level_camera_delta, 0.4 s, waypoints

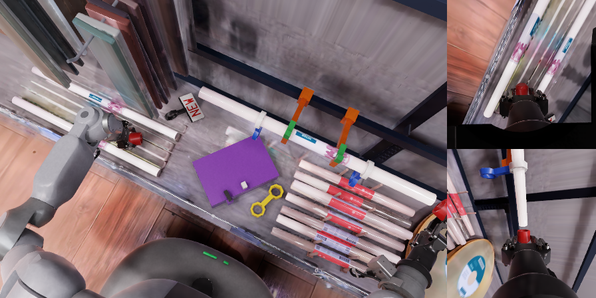R 513 870 112, 66 26 71, 18 -97 19, 44. L -314 1268 427, 16 97 18, -4 -17 98, 46. Camera 1291, 0 96 29, 100 0 0

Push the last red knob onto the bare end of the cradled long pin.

R500500500500500500487 L502491500500500500486
